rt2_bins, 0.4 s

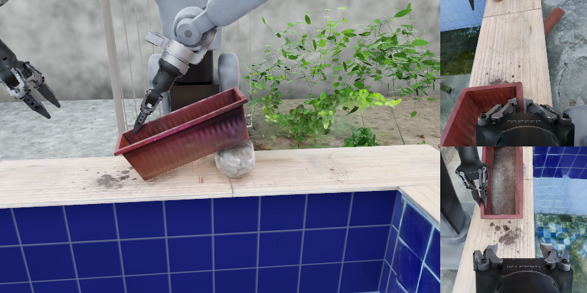R 381 -307 193, -4 58 -81, 100 6 0, 77. L 266 -157 101, 17 -54 -82, -98 -3 -19, 14. Camera 1175 -8 420, -92 7 -38, 8 100 -1

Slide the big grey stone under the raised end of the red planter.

0 128 128 128 128 128 128 63 128 129 136 125 127 129 255
